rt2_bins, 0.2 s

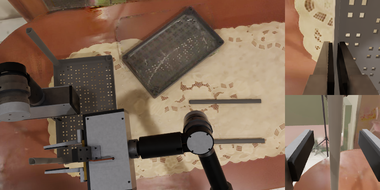R 298 103 287, -10 98 -19, 99 11 -1, 39. L 405 149 103, -13 -1 -99, 10 -100 -1, 3. Camera 301 -69 872, 21 -2 -98, -1 -100 1

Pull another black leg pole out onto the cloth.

0 129 136 126 127 128 127 141 128 128 128 128 128 128 255
